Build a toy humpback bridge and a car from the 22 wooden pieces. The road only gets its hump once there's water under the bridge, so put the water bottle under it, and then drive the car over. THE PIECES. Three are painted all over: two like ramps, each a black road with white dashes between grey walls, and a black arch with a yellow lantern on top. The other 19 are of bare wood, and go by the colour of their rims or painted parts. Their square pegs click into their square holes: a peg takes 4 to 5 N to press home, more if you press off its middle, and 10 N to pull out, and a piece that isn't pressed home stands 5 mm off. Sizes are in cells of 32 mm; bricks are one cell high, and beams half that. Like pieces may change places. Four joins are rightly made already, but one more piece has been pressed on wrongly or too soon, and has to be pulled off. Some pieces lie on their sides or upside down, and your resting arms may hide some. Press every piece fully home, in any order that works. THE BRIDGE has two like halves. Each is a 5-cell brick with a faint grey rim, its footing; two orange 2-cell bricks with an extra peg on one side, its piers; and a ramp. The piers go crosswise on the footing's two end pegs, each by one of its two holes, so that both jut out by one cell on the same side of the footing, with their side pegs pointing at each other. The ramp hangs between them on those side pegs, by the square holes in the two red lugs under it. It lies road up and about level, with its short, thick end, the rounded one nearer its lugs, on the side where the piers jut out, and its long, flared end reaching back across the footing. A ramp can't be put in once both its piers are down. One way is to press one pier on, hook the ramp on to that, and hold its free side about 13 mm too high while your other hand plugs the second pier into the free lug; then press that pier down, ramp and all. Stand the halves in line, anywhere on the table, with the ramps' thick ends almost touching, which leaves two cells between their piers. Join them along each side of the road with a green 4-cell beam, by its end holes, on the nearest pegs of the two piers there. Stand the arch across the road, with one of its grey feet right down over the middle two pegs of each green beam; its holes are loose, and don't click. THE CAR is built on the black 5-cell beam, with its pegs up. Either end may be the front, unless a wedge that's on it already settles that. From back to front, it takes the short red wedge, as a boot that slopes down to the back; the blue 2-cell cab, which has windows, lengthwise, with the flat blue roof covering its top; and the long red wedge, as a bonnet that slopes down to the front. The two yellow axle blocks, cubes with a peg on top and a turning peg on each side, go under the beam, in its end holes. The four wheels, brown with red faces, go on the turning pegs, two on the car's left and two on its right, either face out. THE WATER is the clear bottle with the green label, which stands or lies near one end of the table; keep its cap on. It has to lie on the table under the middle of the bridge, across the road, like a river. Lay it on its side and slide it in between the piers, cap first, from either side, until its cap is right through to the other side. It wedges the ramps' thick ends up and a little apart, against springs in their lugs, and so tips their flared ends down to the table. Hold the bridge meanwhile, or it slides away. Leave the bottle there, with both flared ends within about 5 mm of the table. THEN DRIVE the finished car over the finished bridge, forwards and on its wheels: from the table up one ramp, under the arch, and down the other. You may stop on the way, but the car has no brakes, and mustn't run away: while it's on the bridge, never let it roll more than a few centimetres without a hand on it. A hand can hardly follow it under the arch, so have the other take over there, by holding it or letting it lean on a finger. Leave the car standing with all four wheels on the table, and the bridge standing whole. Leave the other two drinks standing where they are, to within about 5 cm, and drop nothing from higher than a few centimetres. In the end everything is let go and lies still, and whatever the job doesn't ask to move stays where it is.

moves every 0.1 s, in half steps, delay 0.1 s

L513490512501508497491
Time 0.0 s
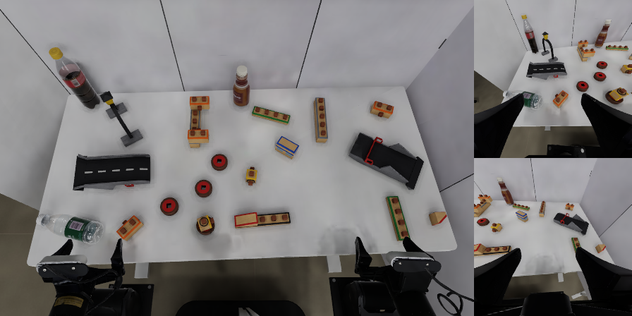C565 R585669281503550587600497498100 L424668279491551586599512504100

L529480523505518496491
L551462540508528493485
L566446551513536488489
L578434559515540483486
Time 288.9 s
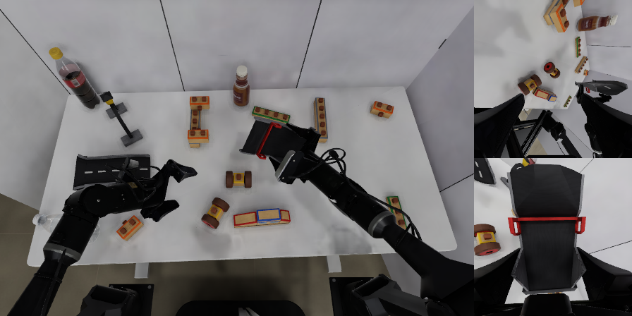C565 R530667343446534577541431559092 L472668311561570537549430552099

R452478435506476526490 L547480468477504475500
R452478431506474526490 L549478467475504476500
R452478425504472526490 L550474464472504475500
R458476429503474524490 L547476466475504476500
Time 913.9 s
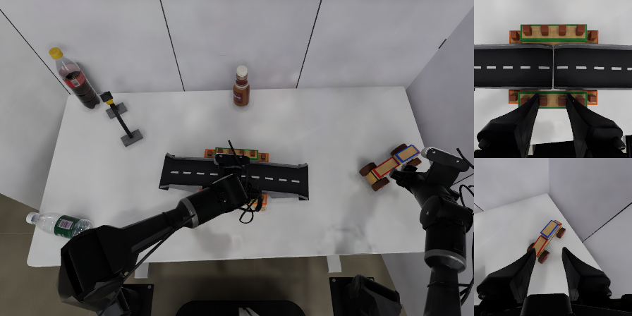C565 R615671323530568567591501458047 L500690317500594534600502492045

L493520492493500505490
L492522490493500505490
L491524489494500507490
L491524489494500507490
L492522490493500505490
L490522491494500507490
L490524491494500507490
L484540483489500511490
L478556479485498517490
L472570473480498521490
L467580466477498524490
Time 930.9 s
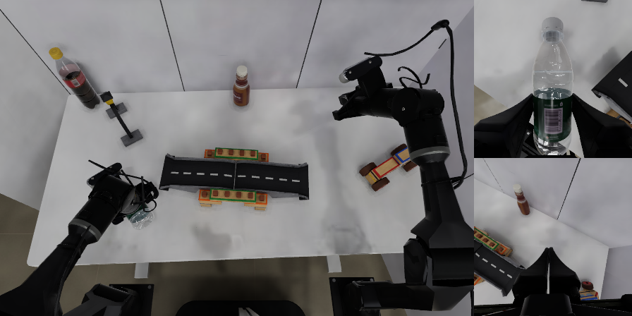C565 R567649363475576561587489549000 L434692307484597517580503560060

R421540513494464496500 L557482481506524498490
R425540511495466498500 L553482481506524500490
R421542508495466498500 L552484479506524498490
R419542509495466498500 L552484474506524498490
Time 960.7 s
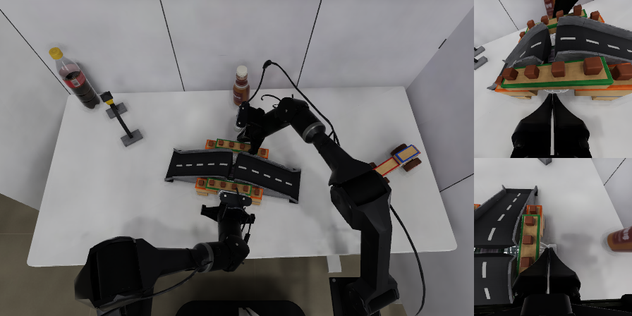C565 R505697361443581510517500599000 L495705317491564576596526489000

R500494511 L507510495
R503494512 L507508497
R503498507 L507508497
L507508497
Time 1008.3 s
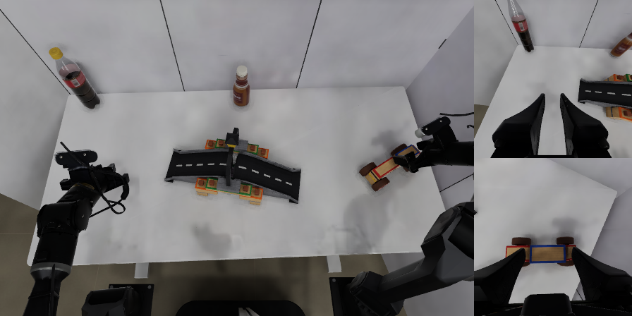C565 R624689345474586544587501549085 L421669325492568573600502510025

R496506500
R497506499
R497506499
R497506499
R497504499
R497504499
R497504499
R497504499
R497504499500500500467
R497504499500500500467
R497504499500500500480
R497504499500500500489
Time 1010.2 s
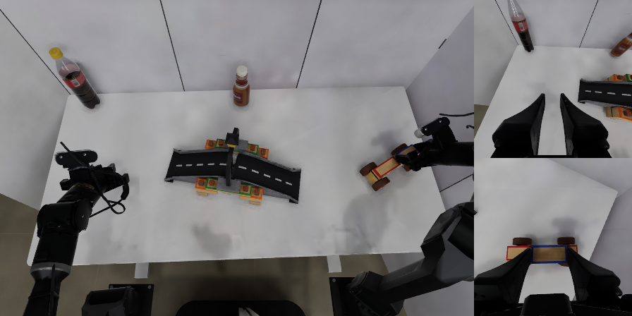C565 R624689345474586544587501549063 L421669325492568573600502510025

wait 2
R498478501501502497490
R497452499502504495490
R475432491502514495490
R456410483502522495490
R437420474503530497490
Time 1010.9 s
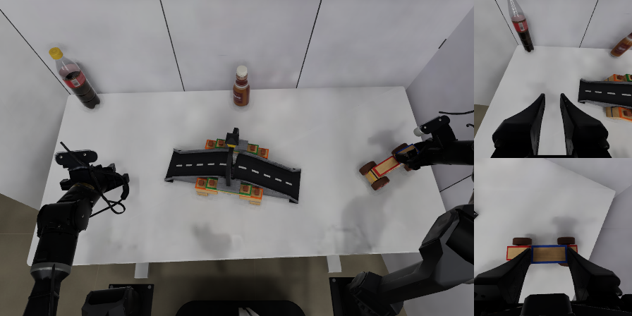C565 R622685344477586545589500545063 L421669325492568573600502510025

R428444467502534499490
R442464470502530499490
R445472471504532498490
R442474470506536498490
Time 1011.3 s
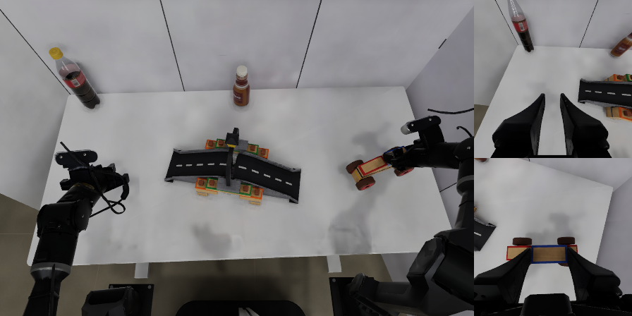C565 R610679339484587546595501531063 L421669325492568573600502510025

R456474477506530498490
R457474479506530498490
R454474478506530498490
R447472476506534500490
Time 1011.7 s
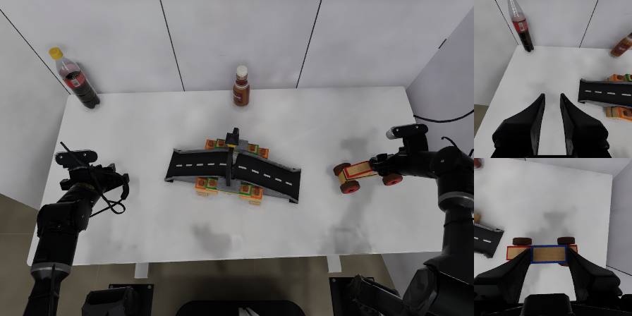C565 R600679333491588546599502516063 L421669325492568573600502510025

R447474476506534500490
R452474477508532499490
R456474477508530499490
R462482481508530499490
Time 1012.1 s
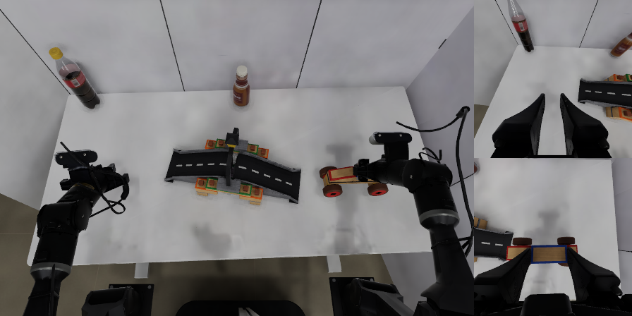C565 R589679328498589545600502500063 L421669325492568573600502510025

R464486486510528498490
R480484493510522498490
R487488499512516497490
R491492504512512497490
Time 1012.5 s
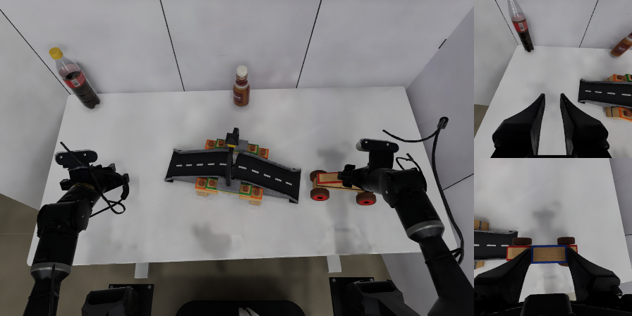C565 R582681324505590544599501488063 L421669325492568573600502510025

R489494505512512497490
R495488509511510500490
R502486510511506500490
R505486513513502499490
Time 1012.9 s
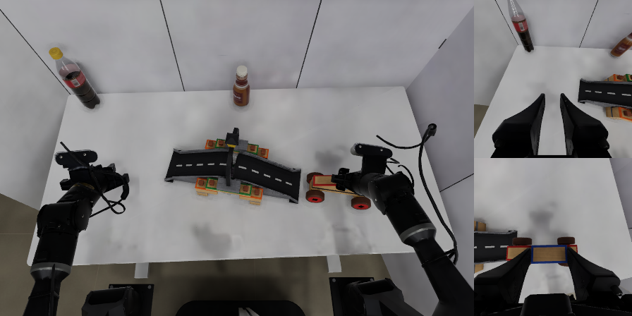C565 R580684322507589544598501482063 L421669325492568573600502510025

R505490513512502497490
R505492513510502498490
R506490515510502498490
R506490515510500498490
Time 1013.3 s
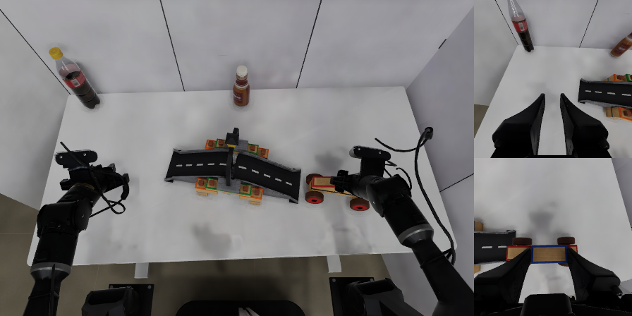C565 R580686322508589545598501482063 L421669325492568573600502510025

R506486515510500498490
R506482515510502498490
R506480515509502496490
R506478515509502496490
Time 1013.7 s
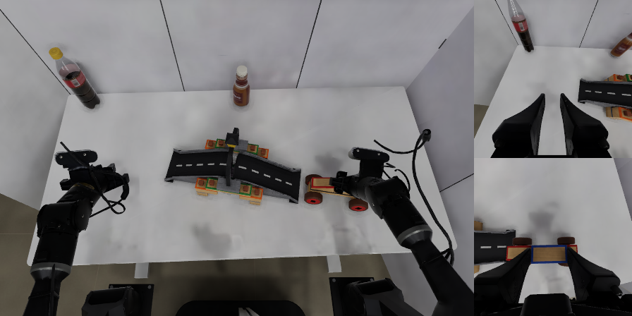C565 R580687322507589545598501482063 L421669325492568573600502510025

R506478515508500499490
R505478513508500499490
R503478514508500499490
R505478513508502499490
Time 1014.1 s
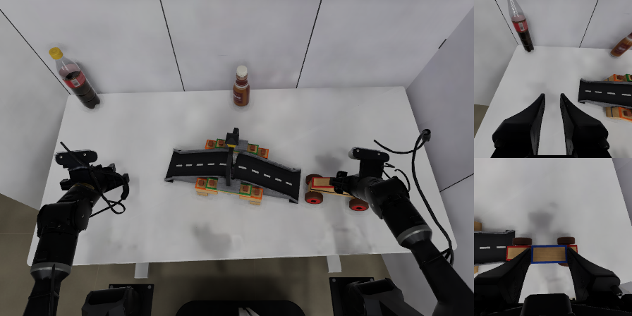C565 R580687322508589545598500482063 L421669325492568573600502510025

R505478513508502499490
R503478514508502499490
R503478514508500499490
R505478513508502499490
R506478515508502499490
R505484517508500499490
R506488521508498499490
R505492524510498498490
R505494524509498496490
R506496521508498499490
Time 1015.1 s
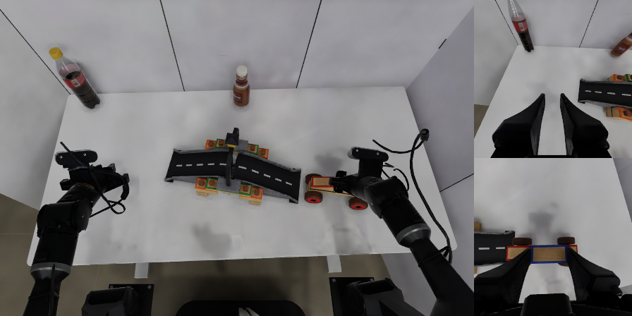C565 R580688323507588546599501483063 L421669325492568573600502510025

R507500517506500498490
R510500513
R508498510
R510498509
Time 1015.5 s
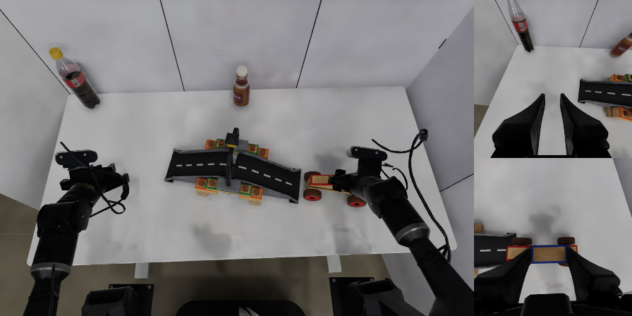C565 R580689325506587548599501484063 L421669325492568573600502510025

R510498509
R510498509
R510498509
R510498509
R509498507
R507498506
R505498502
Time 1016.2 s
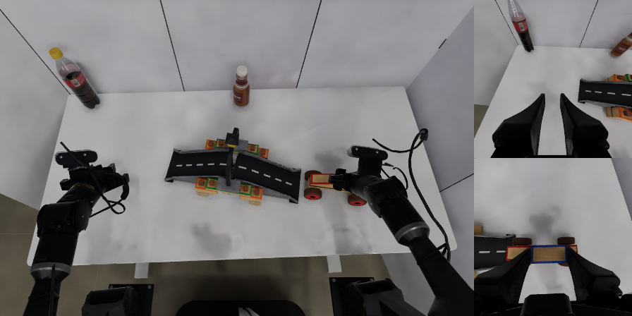C565 R580689325507587549599501484063 L421669325492568573600502510025

R504498500
R504498500
R504498500
R504498500
R504498500
R504498500
R504498500
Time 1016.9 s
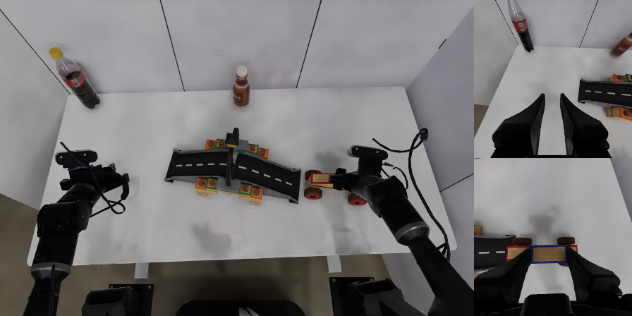C565 R580689326507587549599501484063 L421669325492568573600502510025

hold
hold
R502498499500500500517
R502498499500500500517
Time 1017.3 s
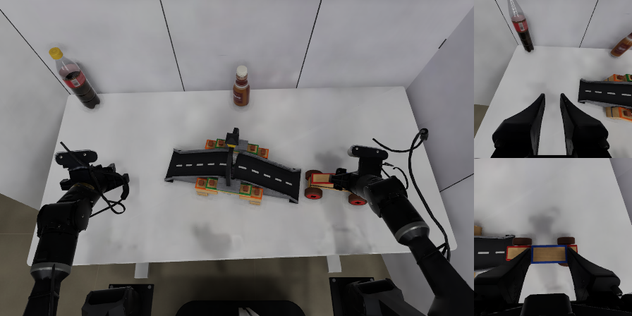C565 R581689326508587549599501484065 L421669325492568573600502510025

R500498500500500500512
R497496499
R496494500
R496494500
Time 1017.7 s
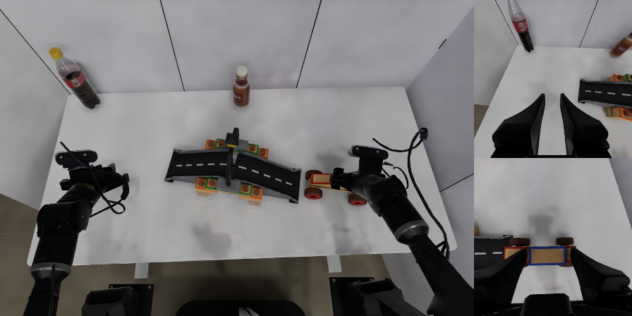C565 R581689326509587549599499484079 L421669325492568573600502510025

R496494500
R495494498
R495494498
R495494498
R495494498
R495494498
R495494498
R495494498
R495494498
R494472490 L523500514496506495496
R492448481 L546500529492512490500
R501432476497500503500 L569500541488516486492
R508428477493500505500 L580502543484518483494
R512434478491500504500 L579504539484516483500
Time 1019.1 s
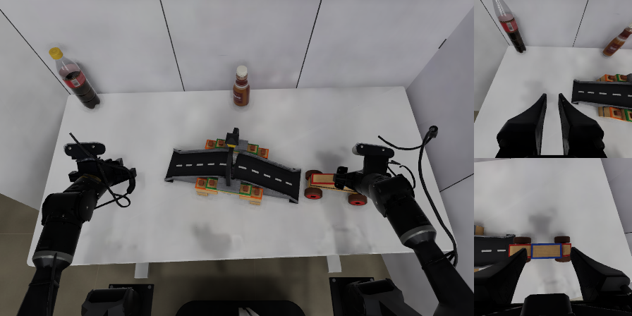C565 R582682324509587548599499483079 L428668330499570571600498503018

R519448477490500506500 L582506536484516483493
R523460478487498512500 L585508533482518483493
R526466479486496514500 L588510531482518483500
R514476486490494513500 L561508518487512490500
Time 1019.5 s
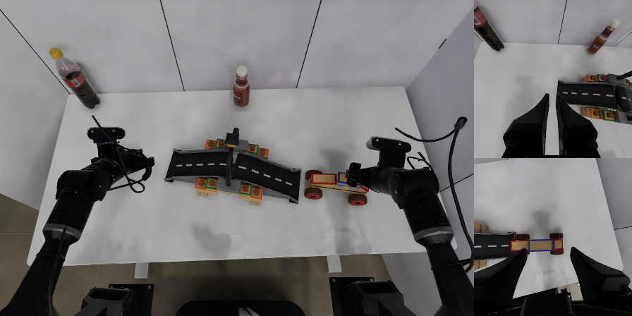C565 R586674321506590543598501482079 L441669336512575565599489494011

R513494490493494514481 L564510515487512490500
R519510492494494517481 L573510514485514491500
R524516495494494522489 L589512518482518488500
R511512495496494517500 L565510510485512491500
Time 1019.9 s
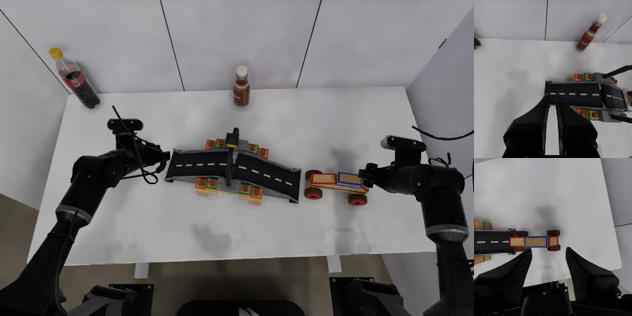C565 R591673319499592539598508483061 L452670339521578559598483487011

R514516498499496518479 L568512507485512491489
R522520500502496521480 L575514504485514491489
R528524499503496523490 L586516504484516492500
R530542505501492530479 L586530499484514493500
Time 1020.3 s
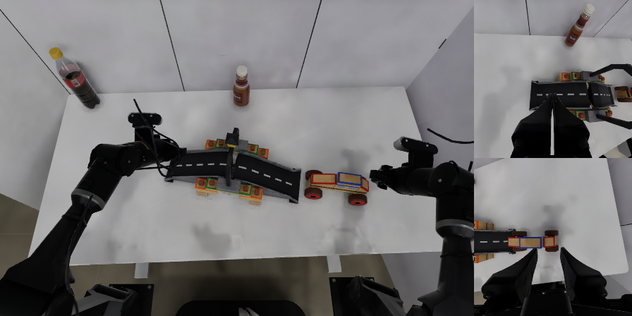C565 R596675319491591540597517484041 L463672341529580552596478481000

R533556508502490536479 L583542497486512493500
R520544507501490528489 L555534497490506496500
R514548507503488529479 L541530500497502497500
R513552505503488529480 L530530501
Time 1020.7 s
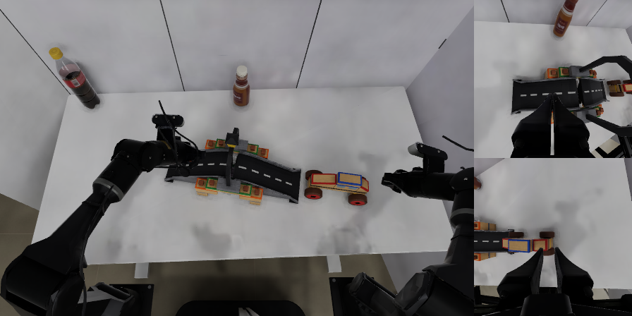C565 R602683320476589540594531486014 L474677341534582545594474477000

R510550504502490527493 L523530499
R497546503503490523500 L514526498
R488540503501492519500 L506516500
R486538503500494515500 L504510500
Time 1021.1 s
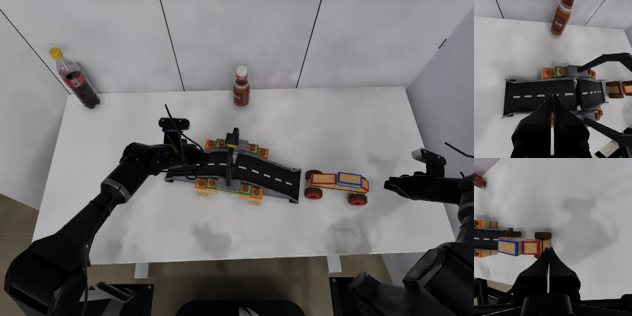C565 R605691321464585539590542491000 L477680341535582546593472477000

R489532505501496513500 L504510498
R491520506501498508500 L504510498
R491516504503498507500 L504510498
R491514504502498506500 L504510498
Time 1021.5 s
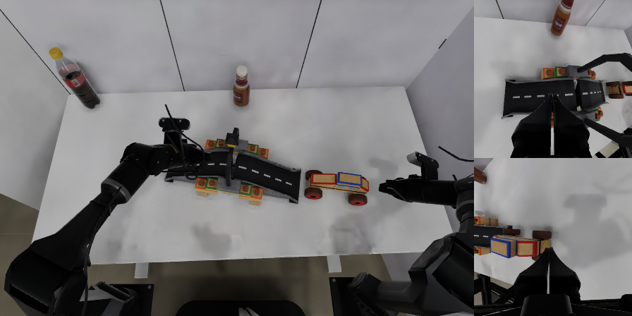C565 R604696321459584537588547493000 L477680341535581546593472477000

R488516503501498508500 L504510498
R489518505500498506500 L502508499
R486518503500498506500 L502504499
R489514505500498506500
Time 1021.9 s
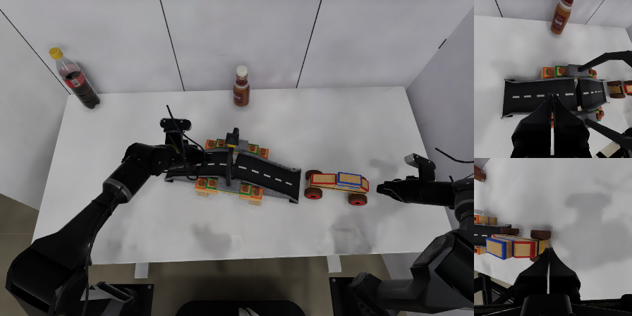C565 R603699321457583536587548493000 L477681341535582545593473477000

R489508505500498506500
R489504505
R491500504
R491498504
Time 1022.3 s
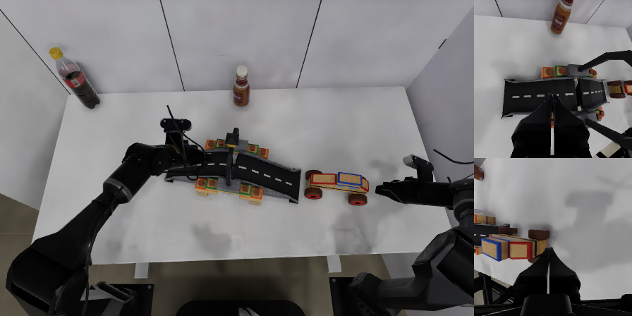C565 R603700321456583535587549493000 L478681341535582545594473477000

R491498504
R489498505
R489498505
R491500504
R492500501
R492500501
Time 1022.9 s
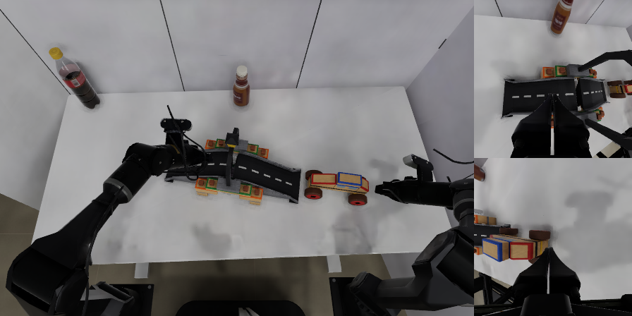C565 R603700321456582536587549493000 L478681341535582545594473477000

R492500501
R492500501
R492500501
R492500501
R494500500
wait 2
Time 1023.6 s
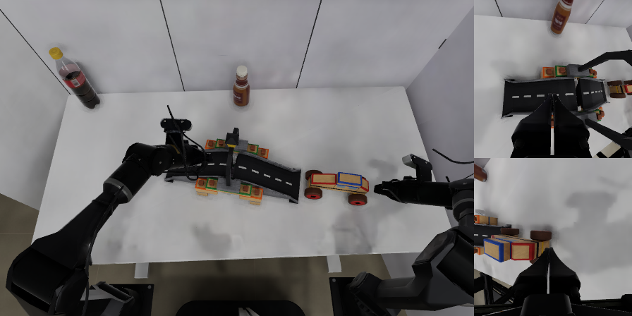C565 R602700321455582536586550494000 L478681341535582545594473477000

hold
R484504498501504502500 L500500504500504500500
R469506498501508502500 L499502509500508500500
R466502501502506499500 L497500510500506500500
R471496508503506497500 L499496507
R470494510503504497500 L499494503
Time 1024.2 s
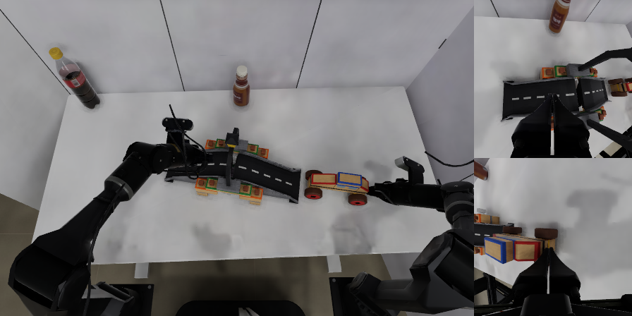C565 R597702321454581536585552493000 L478682341536582544593474474000

R463494511 L498496501
R460496512 L498496501
R456496514 L498496501
R456496514 L498496501
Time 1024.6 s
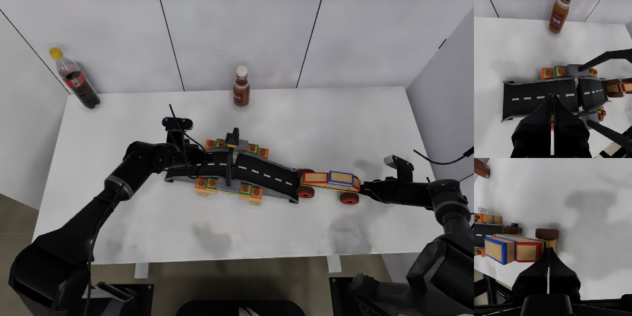C565 R590702322454581536586551493000 L478682342536582544593474474000

R455496512 L498496501
R453496513 L498496501
R453498513
R453498513
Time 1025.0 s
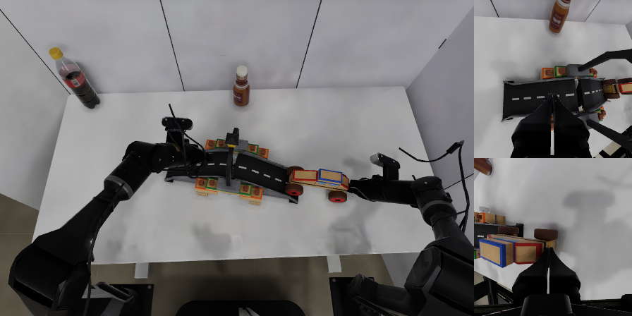C565 R582702323455582536586550493000 L478682342536582544593473474000

R453498513503506501500
R453498513503506501500
R451498511
R451498511
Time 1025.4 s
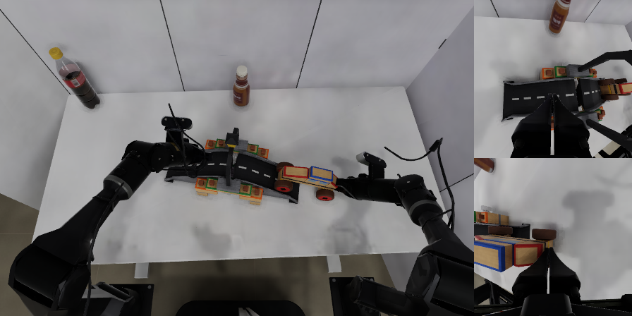C565 R573703325455582536586551492000 L478681342536582544593473474000

R451498513
R451496513
R451496513
R450492514
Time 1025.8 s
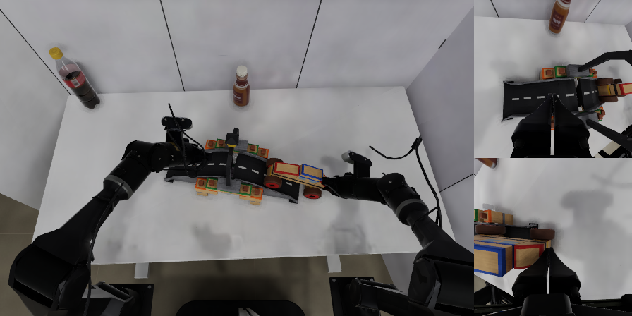C565 R565704326455582536586550492000 L478681342536582544593473474000

R450488514
R450482516
R451476518
R452468520506502498500
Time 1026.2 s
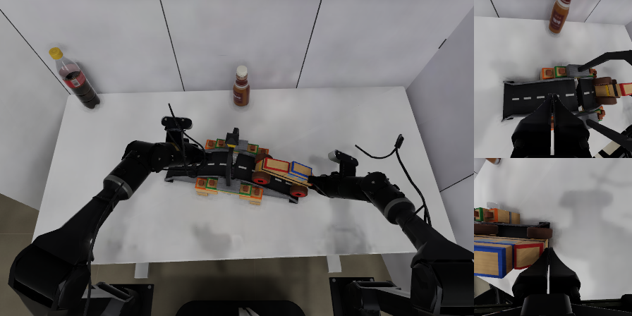C565 R555704326455582535586551490000 L478681342536582544593473474000

R451462522506502498500
R451458524508502499500
R450456525508502499500
R449456523506502500500
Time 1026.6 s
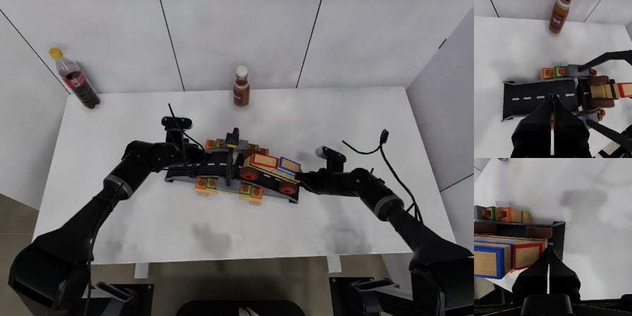C565 R547700327456583535586550490000 L478681342536582544593473474000

R449454523506502500500
R449456523506502500500 L502500499
R449456523506502500500 L504500500
R450456525507502501500 L504500500
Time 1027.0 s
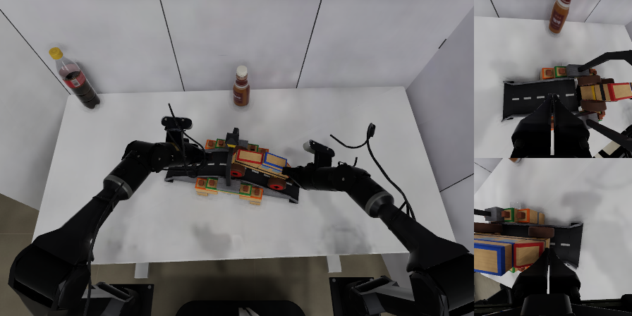C565 R538695329456583535586550490000 L478681342536582544593473474000

R450456525510502503500 L504500500
R447454524510502504500 L506500500
R443452525511502506500 L508502499
R441452526515502509500 L494510502
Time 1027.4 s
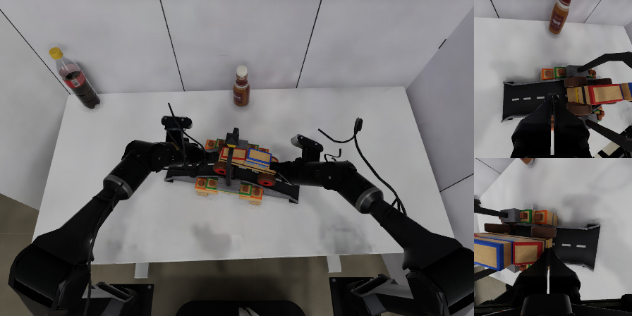C565 R529691331455582536585551491000 L478681342536582544593473474000

R444452527515502511500 L482516503
R460460525515502509500 L480518504
R464464523515502509500 L477524503
R468468522515502509500 L476526503
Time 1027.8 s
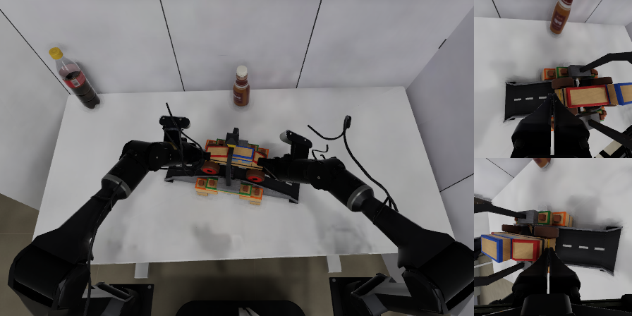C565 R521686332451578538583555493000 L476682342536582544593473474000

R468468522515502509500 L476524503
R472468522514504507500 L478522505
R480472521511504506500 L486518503
R482474520511504506500 L488516503
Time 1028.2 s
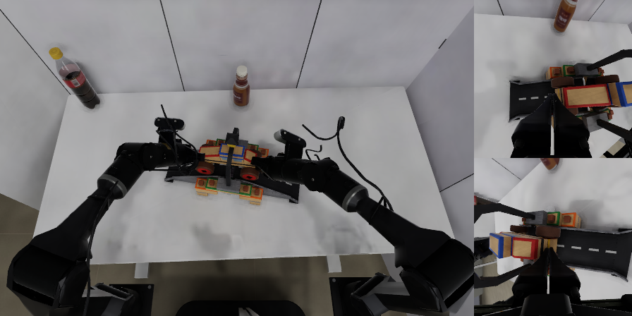C565 R517685333449576541581558495000 L473684343537582544593473474000

R482474520511502506500 L488516503
R480474521511502506500 L486518502
R480474521511502506500 L486520502
R484474519511502506500 L488518503
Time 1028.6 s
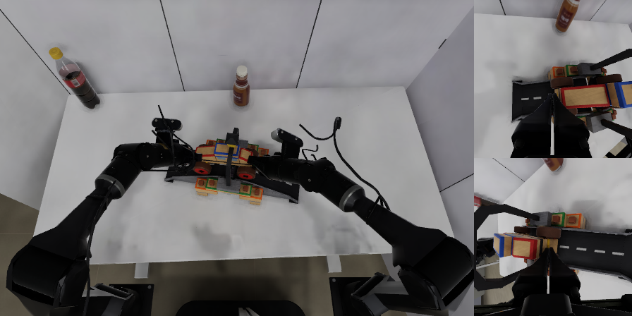C565 R514684333448574542580559495000 L471685343537582544592473474000

R488476518511502506500 L492516501
R492476516510502504500 L496514502
R494478517509502505500 L497512499
R495480515508502503500 L497512499
